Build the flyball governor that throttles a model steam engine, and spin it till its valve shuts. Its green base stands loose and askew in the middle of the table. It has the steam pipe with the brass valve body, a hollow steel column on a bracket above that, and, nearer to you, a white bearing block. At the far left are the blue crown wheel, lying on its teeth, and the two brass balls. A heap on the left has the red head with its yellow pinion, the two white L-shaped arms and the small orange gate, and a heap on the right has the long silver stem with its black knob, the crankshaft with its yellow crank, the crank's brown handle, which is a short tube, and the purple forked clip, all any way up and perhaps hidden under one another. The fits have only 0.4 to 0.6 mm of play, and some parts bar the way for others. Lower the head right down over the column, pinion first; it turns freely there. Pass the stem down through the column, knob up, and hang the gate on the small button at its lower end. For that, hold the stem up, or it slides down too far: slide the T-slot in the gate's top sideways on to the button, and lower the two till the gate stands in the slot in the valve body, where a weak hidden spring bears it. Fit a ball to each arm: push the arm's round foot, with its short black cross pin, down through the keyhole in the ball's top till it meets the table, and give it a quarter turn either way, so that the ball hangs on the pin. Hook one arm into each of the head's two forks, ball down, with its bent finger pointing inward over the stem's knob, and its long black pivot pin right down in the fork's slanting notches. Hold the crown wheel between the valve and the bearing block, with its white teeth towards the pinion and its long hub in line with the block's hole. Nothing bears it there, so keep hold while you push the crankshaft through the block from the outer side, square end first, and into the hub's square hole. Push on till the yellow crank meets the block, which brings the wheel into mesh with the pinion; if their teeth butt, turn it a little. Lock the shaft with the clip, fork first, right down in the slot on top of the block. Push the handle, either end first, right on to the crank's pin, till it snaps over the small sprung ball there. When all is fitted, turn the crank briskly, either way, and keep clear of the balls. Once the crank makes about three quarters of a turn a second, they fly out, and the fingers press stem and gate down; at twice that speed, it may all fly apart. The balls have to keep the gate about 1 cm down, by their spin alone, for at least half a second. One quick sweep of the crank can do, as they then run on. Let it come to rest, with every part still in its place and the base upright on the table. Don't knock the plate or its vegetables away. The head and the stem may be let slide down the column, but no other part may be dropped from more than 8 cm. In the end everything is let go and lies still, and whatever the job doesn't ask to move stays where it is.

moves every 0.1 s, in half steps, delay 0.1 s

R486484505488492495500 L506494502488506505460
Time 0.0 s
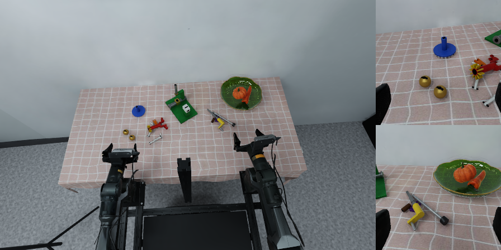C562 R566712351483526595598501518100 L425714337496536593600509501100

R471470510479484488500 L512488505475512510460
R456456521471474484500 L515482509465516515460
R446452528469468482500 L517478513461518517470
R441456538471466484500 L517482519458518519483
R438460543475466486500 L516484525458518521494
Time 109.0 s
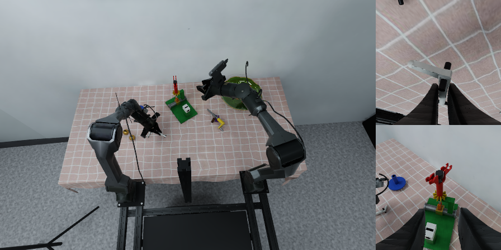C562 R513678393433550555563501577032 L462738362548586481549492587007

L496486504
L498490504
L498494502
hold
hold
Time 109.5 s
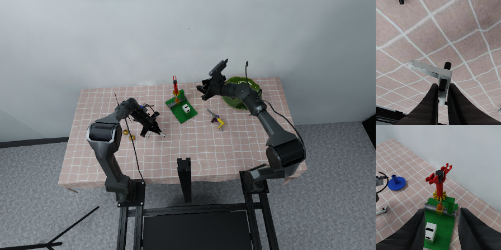C562 R513678393433550555563501577032 L461737363548586481548492587007

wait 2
L482484503508500507493
L462470503515502515493
L438478503524504524493
L422498502528506528493
L411514503532506533493
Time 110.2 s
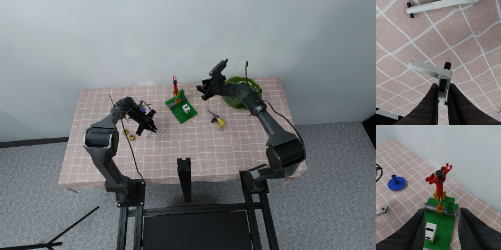C562 R513678393433550555563501577032 L455732363541591488550488586007

L407518507535508535493
L407512509537512537493
L407508507535516537493
L409506507535518537493
L411504507535518537493
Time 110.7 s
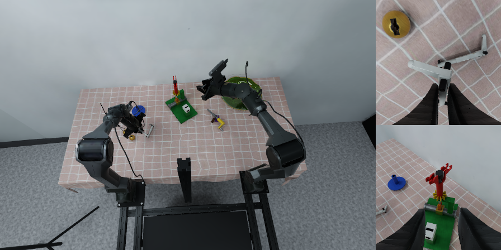C562 R513678393433550555563501577032 L435733363516598510560482578007

L417502508535520537493
L421500508535520537493
L427498508535524537493
L431498509533524537493
L439496507533528537493
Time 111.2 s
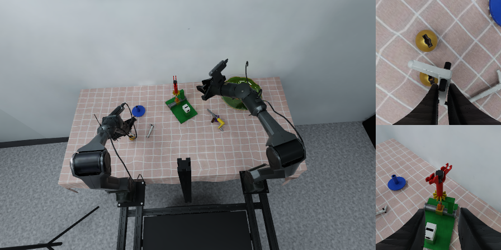C562 R513678393433550555563501577032 L419733363496595531573482566007

L447496508533528537493
L459494507531532535493
L467494508532534533493
L481494507532536531493
L492494503532538531493
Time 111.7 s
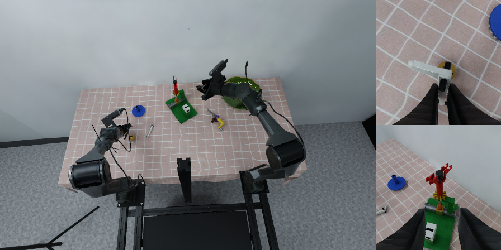C562 R513678393433550555563501577032 L411733363484585550588489547007

L506494500532540527493
L516494499532542525493
L531492494531544520493
L543492491531546518493
L551494490529544514493
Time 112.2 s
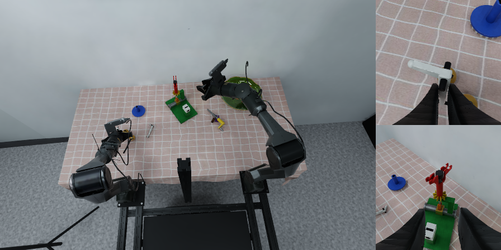C562 R513678393433550555563501577032 L413732361488571569598497520007

L551496492527538508493
L546496496524532506493
L534496499516524503493
L520504504510516503493
L510512507506510500493
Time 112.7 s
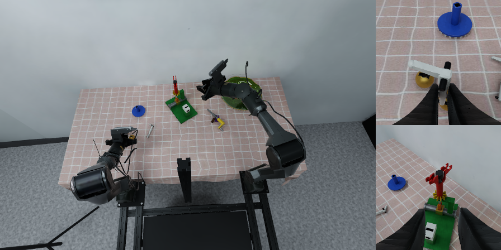C562 R513678393433550555563501577032 L419732360499562579600500501007

L504516506504506500493
L501516508504504498493
L499516508
L499516508504504498493
L502510506
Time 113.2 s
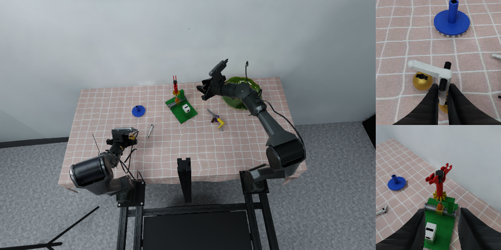C562 R513678393433550555563501577032 L419735361501561579600500499007

L504504504
L506500502
L506502500
L506502500
L506500500
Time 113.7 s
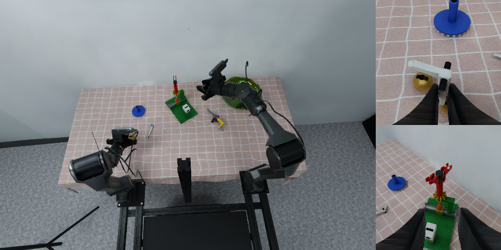C562 R513678393433550555563501577032 L419736362501561579600500498007

L504500500
L504502498
hold
hold
hold
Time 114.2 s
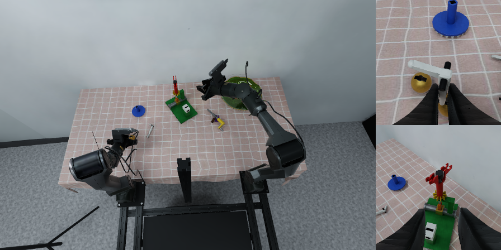C562 R513678393433550555563501577032 L419736362502560580600500498007

hold
L487498515
L476498530
L467496542
L469494542
L473494536
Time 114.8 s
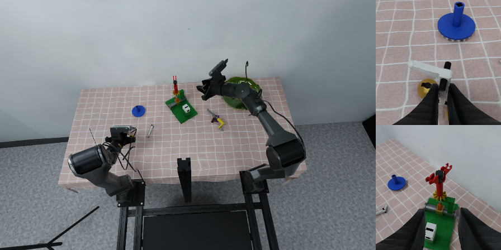C562 R513678393433550555563501577032 L415736366502560580600500497007

L480496529
L482500523
L487502515
L489502509
L492500505
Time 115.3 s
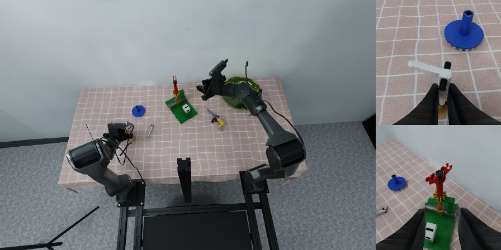C562 R513678393433550555563501577032 L413736370503560580600500497007

L494500504
L496500504
L496500504
L496500504
L496500504
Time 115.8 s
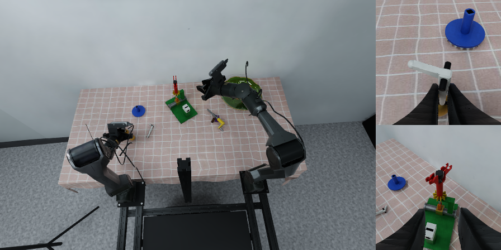C562 R513678393433550555563501577032 L413737370503560580600500497007

L496502504
L496502504
L496502504
L496504504
L496506502
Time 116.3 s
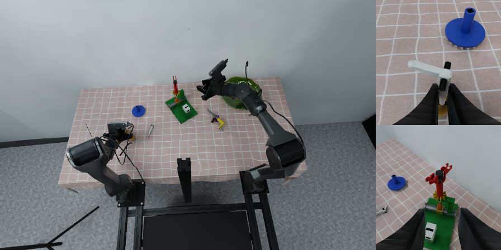C562 R513678393433550555563501577032 L413737370503560580600499497007

L496506502
L498510500
L498512498
L498514498
L498518496
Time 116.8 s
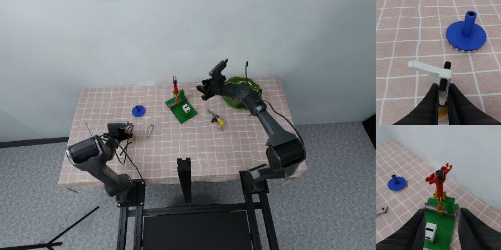C562 R513678393433550555563501577032 L412737372503558581600499497007

L498518494
L501516492
L501516490494500502493
L501516490492500501493
L499516490492500501493
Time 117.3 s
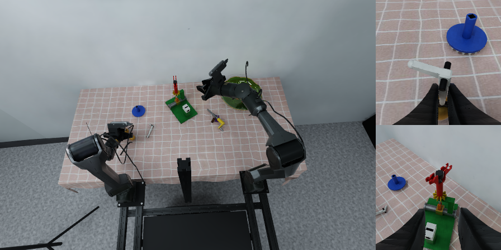C562 R513678393433550555563501577032 L412737372502557582600500497007

L499516490492500499493
L499516490494500500493
L501514490494500500493
L501514490494500500493
L501514490494500500493
L501514490494500500493
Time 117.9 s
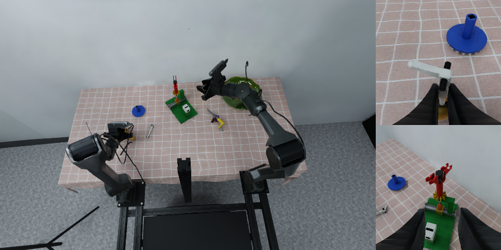C562 R513678393433550555563501577032 L412737372503557582600500497007

L501512492
L501512492
L501512490494500500493
L501512492494500500493
L501512492494498500493
L501512492494500500493
L501512492
L500506494
L502498496498500500493
L502494498
L500488500500500500493
L500478500
L498466502
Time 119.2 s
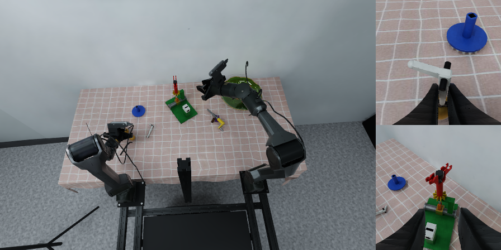C562 R513678393433550555563501577032 L412737372502558581600500497007

L509470493
L519476485504500500493
L525480482506500500493
L527480484508502499493
L523474492512502501493
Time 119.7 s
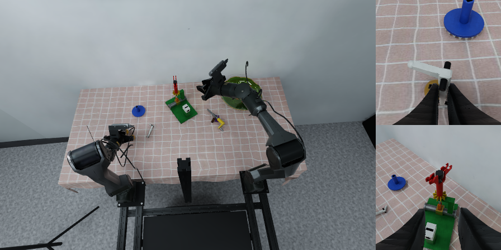C562 R513678393433550555563501577032 L415739365502564577600499498007

L516470503514502501493
L513468507516502501493
L513470509516502501493
L515470507514502501493
L515468507516502501493
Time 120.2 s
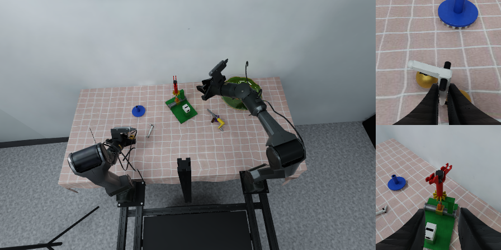C562 R513678393433550555563501577032 L417740362502565576600499498007

L515468507516502501493
L513470509516502501493
L509468515516504501493
L507466519516504501493
L506464521518504501493
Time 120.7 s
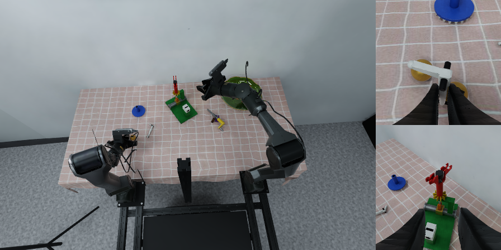C562 R513678393433550555563501577032 L419740360502566575600500498007

L506464521518502499493
L504464520516502499493
L505470516514502499493
L503480512510502499493
L501488510506500500493
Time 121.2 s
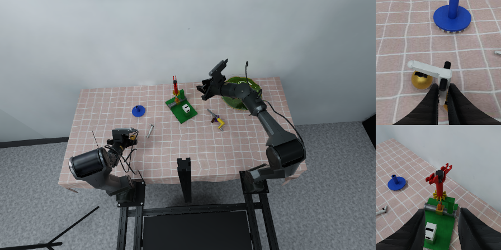C562 R513678393433550555563501577032 L419737362502562579600500497007

L500494506
L500498504
L498498502
hold
hold
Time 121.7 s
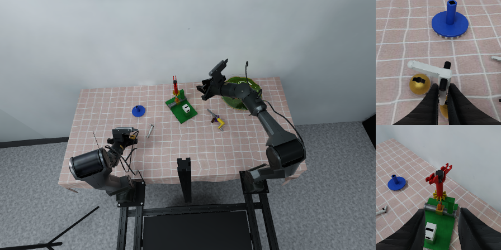C562 R513678393433550555563501577032 L420736363502560580600500497007

hold
hold
hold
hold
hold
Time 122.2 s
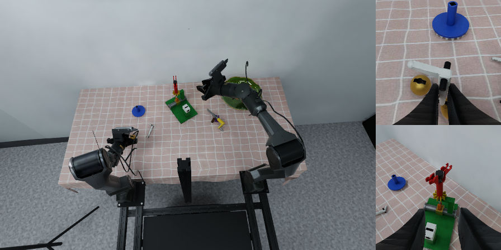C562 R513678393433550555563501577032 L419736363502560580600500497007

hold
hold
L487500513
L474498526500502500493
L467500532
L470506528
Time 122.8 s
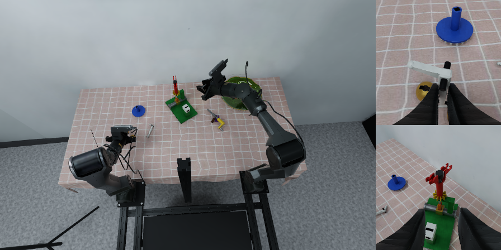C562 R513678393433550555563501577032 L416734367502559581600502496007

L476508520
L483510515
L485512511
L490514505
L494512500
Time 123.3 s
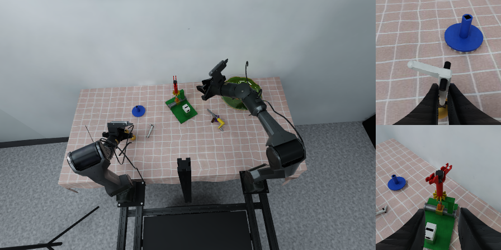C562 R513678393433550555563501577032 L412734371503559581600502495007

L498512498
L498510496
L498510496
L498510498
L500508498
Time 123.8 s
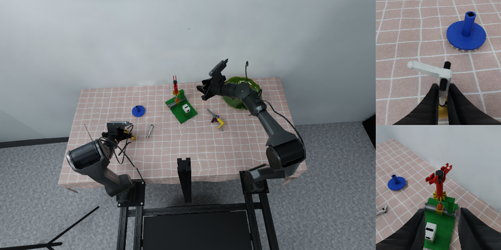C562 R513678393433550555563501577032 L412736370502560580600501496007

L502504500
L502502500
L502504500
L502506500
L500508498
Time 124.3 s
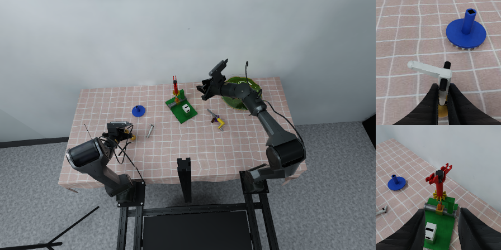C562 R513678393433550555563501577032 L412737371504560580600500496007

L500508498
L500508498
L500508498
L500510496
L502510496
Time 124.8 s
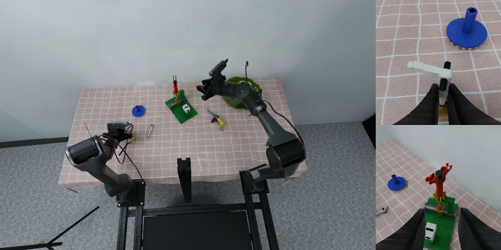C562 R513678393433550555563501577032 L412738371503560580600500496007

L502512496
L502508494
L502506494
L502504494
L502504496
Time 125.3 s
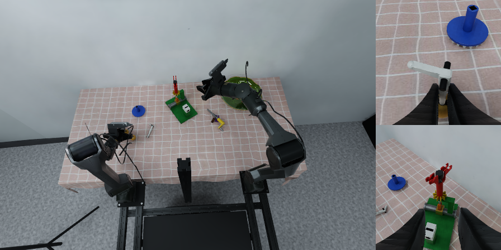C562 R513678393433550555563501577032 L412739371503560580600500496007

L502504496
L502504494
L502504496
L502502496
hold
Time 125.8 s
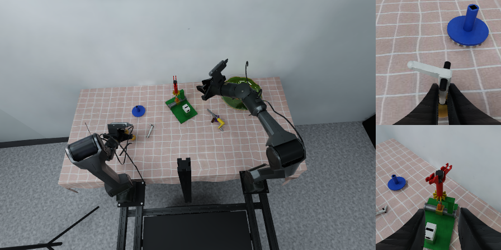C562 R513678393433550555563501577032 L412739371503560580600500496007

hold
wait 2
L500508500
L498516500
L498514500
L498514502
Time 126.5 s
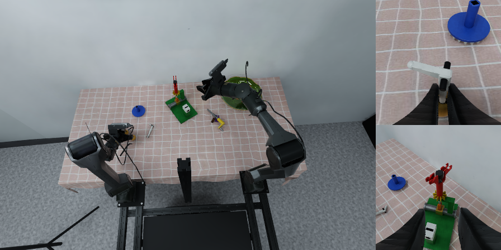C562 R513678393433550555563501577032 L412741370503561579600500496007

L500514502
L500514502
L500512502
L500510502
L500506502502516498493
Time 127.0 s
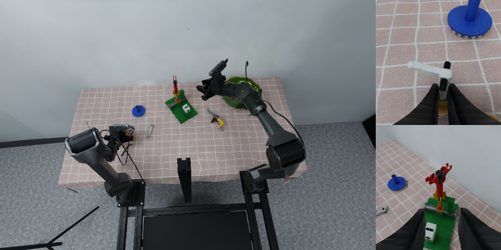C562 R513678393433550555563501577032 L412744370503561580600500496007

L500504502502532498493
L500504502500544500493
L502504502498550500493
L504502500498550500493
L502502498498550500493
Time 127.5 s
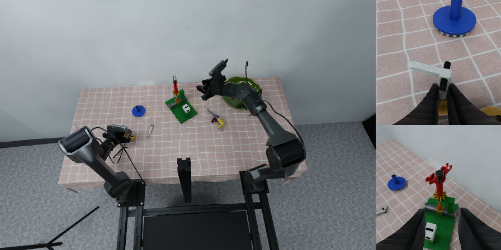C562 R513678393433550555563501577032 L412744371524559577595500470007

L502504496498534500493
L500502498498518498493
L500502498498506498493
hold
hold
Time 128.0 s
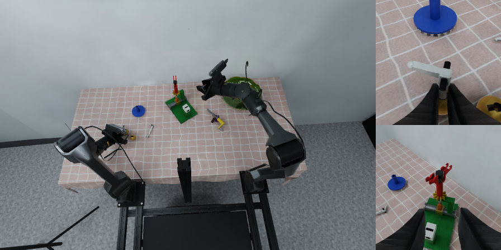C562 R513678393433550555563501577032 L412744371535559573590500456007

hold
L498502500498500498514
L498502500498500500512
L500502500500500500509
hold
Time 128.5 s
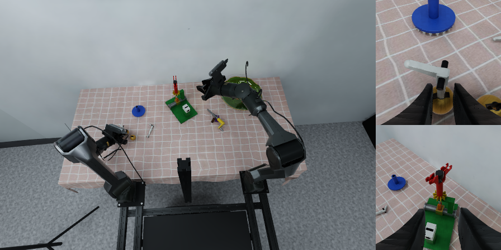C562 R513678393433550555563501577032 L413744370536559572590498456018

hold
L496498502
L498498502
hold
hold
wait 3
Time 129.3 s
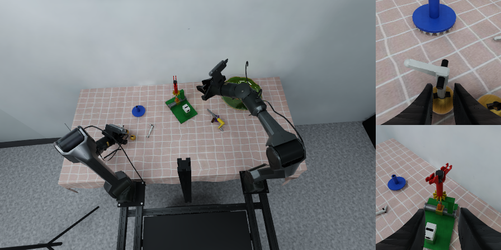C562 R513678393433550555563501577032 L412744370536559572590499456018

L486474479502498502520
L471448458504494504520
L467426463511482509510
L478420476517474513500
L483420491521468516500
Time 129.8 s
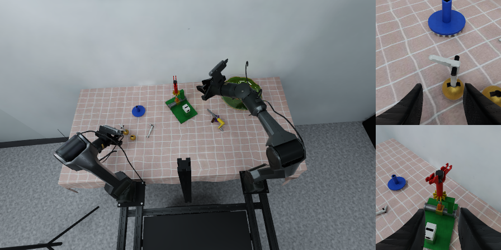C562 R513678393433550555563501577032 L406734366526557578593508464037

L482422499525462516500
L482424503527462514500
L486424503529462514500
L495422510531466508500
L503422514534468503500
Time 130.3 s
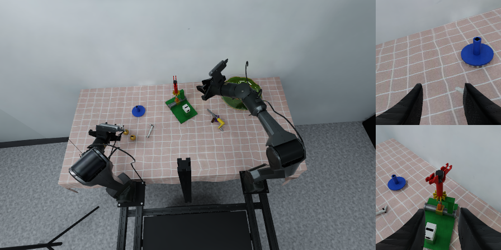C562 R513678393433550555563501577032 L403717368499540592597523491037

L511426519533472494500
L517432519533474490500
L521442518529478484500
L521450514525480482500
L525460510522482478500
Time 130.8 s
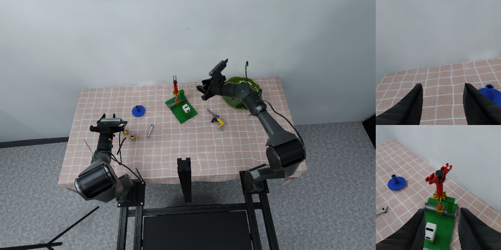C562 R513678393433550555563501577032 L407702373485518597598516512037

L527470508518484475500
L530484506512486473500
L532492504510486471500
L532502500504486470500
L530508498502484470500
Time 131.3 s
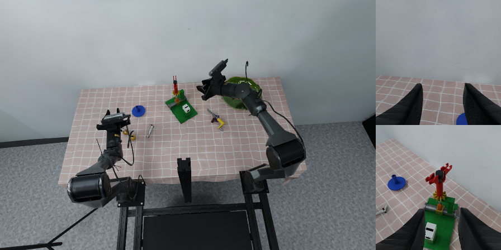C562 R513678393433550555563501577032 L414699375478513597597496523037

L528520496496482472500
L526526496492480473500
L523542494486478477500
L521552492482474479500
L515564489477470482500
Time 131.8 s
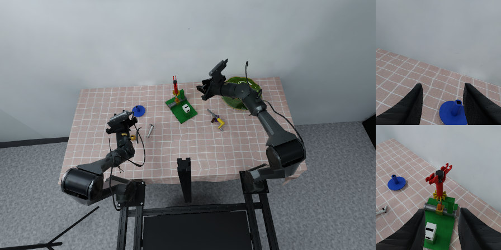C562 R513678393433550555563501577032 L419706373468525591591481537037

L511570487473466488500
L499572486470462494500
L491570487472462500500
L491546491482474503500
L491538489484478505500
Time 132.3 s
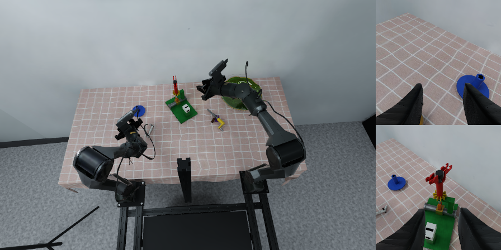C562 R513678393433550555563501577032 L419721371449544574578486562037

L493534489486478505500
L493536489485480507500
L495528492490484505500
L496522494492488505500
L498516494492490505500
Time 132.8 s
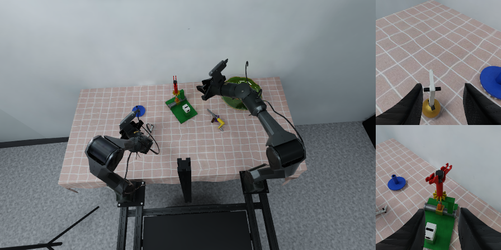C562 R513678393433550555563501577032 L417727368438549562569494573037

L498516494492492505500
L500514494494492506500
L500514494494492504500
L500514494494492504500
L500512496496494504500
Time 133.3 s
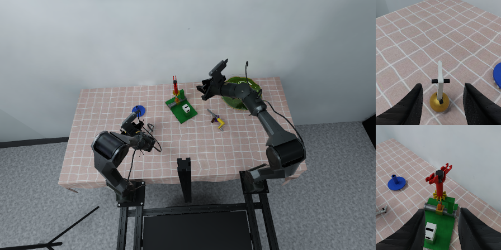C562 R513678393433550555563501577032 L416731367433551555563499578037

L500506498
hold
L504498502
L504498502
L504498502
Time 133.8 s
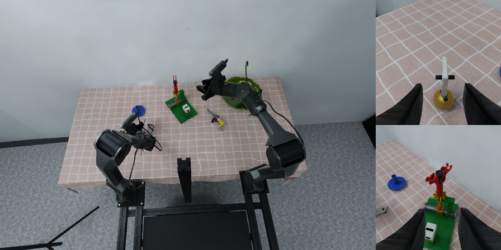C562 R513678393433550555563501577032 L416732366432551553562501578037

hold
hold
hold
hold
L491506509
L483512517
